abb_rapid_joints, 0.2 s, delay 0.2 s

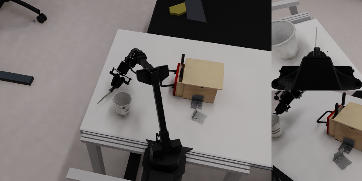R joints 25 46 -18 40 100 -137, 286 252 65, -72 38 -58, 46 89 1, 12. Camera -529 -17 1118, 60 13 -79, 21 -98 -1
MoveAbsJ [24.9,46.2,-17.8,39.8,99.8,-136.8], vmax, fine, tool0;
g_MoveTo 11.9;

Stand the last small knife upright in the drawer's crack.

MoveAbsJ [24.7,46.0,-17.4,40.8,100.8,-136.3], vmax, fine, tool0;
g_MoveTo 0.0;
